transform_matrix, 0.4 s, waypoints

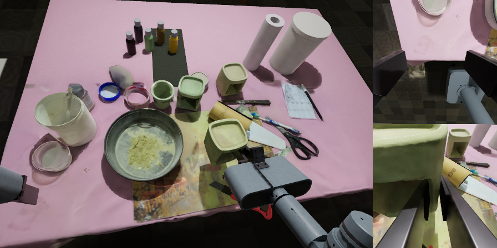R 552 -78 124, 82 9 -57, 11 -99 1, 12. L 459 421 194, 1 3 -100, 2 -100 -3, 87. Camera 381 139 615, 44 -15 -88, -12 -99 11
right matrix: 0.566 0.112 0.817 0.552 0.070 -0.994 0.088 -0.078 0.821 0.007 -0.570 0.124; gripper: 0.012
left matrix: 1.000 0.017 0.014 0.459 0.017 -0.999 0.031 0.421 0.015 -0.030 -0.999 0.194; gripper: 0.087

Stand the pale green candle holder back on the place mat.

right matrix: 0.566 0.112 0.817 0.552 0.069 -0.994 0.088 -0.078 0.822 0.006 -0.570 0.093; gripper: 0.000
left matrix: 1.000 0.016 0.015 0.459 0.016 -0.999 0.029 0.421 0.015 -0.029 -0.999 0.194
